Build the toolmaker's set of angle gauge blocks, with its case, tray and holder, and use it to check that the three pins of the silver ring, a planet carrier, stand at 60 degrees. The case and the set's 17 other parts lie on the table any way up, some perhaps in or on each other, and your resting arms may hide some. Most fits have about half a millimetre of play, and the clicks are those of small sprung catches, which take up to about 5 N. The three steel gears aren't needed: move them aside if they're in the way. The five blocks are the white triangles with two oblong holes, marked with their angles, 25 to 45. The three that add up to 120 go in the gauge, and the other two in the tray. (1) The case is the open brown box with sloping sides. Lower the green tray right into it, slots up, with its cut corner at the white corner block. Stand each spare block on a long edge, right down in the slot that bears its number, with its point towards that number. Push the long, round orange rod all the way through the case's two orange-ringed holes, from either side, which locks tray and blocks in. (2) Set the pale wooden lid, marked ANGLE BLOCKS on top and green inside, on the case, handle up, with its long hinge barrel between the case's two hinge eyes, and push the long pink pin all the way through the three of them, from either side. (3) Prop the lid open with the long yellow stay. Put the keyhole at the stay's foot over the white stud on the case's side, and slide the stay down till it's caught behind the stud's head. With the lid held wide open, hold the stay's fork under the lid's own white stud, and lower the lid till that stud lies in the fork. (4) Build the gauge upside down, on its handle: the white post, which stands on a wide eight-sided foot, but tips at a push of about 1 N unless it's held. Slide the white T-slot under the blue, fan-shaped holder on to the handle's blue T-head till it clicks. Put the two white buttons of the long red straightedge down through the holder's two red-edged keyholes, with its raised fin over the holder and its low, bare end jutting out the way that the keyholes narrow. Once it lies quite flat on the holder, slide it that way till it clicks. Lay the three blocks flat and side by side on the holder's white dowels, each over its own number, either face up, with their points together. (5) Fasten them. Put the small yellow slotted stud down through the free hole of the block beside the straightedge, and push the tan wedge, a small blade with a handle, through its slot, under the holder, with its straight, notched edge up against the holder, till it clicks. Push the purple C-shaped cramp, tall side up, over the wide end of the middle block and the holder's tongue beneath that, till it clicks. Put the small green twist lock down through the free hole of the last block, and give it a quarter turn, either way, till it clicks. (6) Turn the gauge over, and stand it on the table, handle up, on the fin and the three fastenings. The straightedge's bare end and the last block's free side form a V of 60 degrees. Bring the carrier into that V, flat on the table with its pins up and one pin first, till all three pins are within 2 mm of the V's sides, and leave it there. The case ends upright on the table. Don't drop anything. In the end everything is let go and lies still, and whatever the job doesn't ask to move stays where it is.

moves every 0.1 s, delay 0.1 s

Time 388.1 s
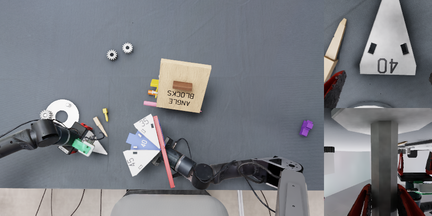C584 R483730250419532549449500414024 L423743250514598490446499416094

L500503501
L501503501
L501503501
L501503501
L500503501
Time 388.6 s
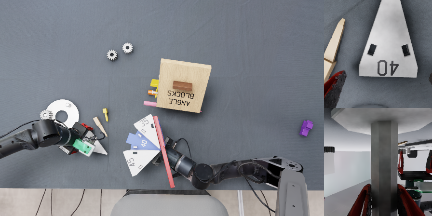C584 R483730250419532549449500414024 L423744250514598490446499416094

L500503501
L500503500
L501503501
L501503501
L501503501
